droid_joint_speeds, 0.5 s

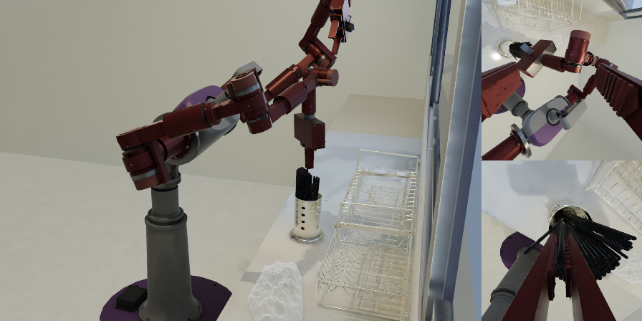R joints 66 98 6 -68 104 101 40, 539 30 255, 6 -2 -100, 61 -79 5, 6. L joints -90 58 -14 -62 -146 96 -63, 562 193 634, 1 -76 -65, 0 -65 76, 71. Base. Camera 986 -1720 923, -35 87 -34, 93 37 0

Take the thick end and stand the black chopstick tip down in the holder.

[-0.02, 0.00, -0.02, -0.02, -0.01, -0.02, 0.01, 0.95, 0.00, 0.00, 0.00, 0.00, 0.00, 0.00, 0.00, 0.22, 0.000, 0.000, 0.000]
